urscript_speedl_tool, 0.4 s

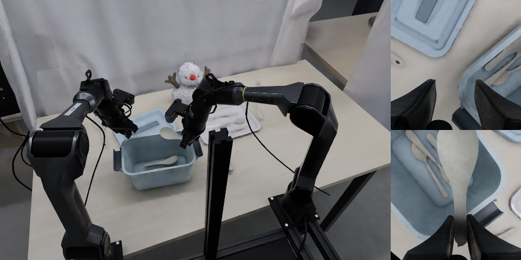R -21 665 593, -21 97 12, 41 -3 91, 14. L -250 677 639, 10 98 20, 87 1 -49, 44. Camera 838, 0 72 69, 100 0 0

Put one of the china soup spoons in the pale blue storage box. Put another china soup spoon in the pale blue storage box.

speedl(in_tool([0.069, -0.051, 0.198, 0.13, -0.34, -0.79]), a=5) # right
rq_move(255) # right
speedl(in_tool([0.042, -0.223, 0.121, 0.31, 0.26, -1.00]), a=5) # left
rq_move(140) # left
